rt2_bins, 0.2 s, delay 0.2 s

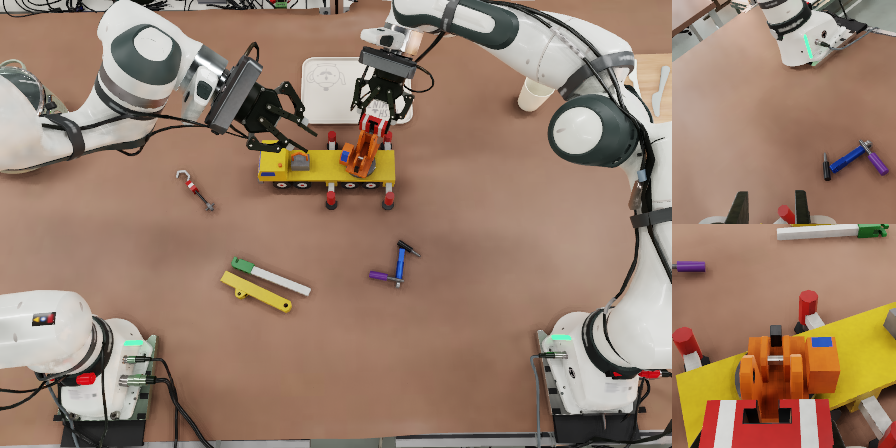R 502 -75 118, -67 28 -69, 39 92 0, 63. L 340 70 330, -30 -79 -54, -75 54 -38, 30. Camera -86 10 1033, 35 1 -94, -1 -100 -1

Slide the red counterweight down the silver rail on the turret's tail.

0 128 128 128 128 128 128 189 128 128 128 128 128 128 169
